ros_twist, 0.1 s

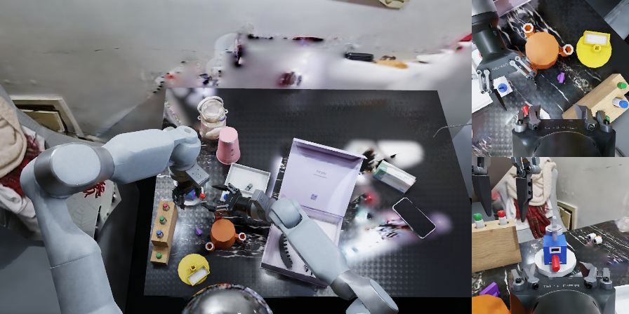R 536 89 56, 36 85 -39, 92 -40 -1, 74. L 473 136 143, -10 -3 -99, -72 69 5, 60. Camera -31 -5 1344, 49 0 -87, 3 -100 1

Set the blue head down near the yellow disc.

right_twist: {linear: {x: -0.002, y: -0.005, z: -0.006}, angular: {x: 0.00, y: 0.00, z: 0.00}}
right_gripper: {position: 0.075}
left_twist: {linear: {x: 0.064, y: 0.012, z: 0.001}, angular: {x: 0.07, y: -0.12, z: 0.19}}
left_gripper: {position: 0.070}
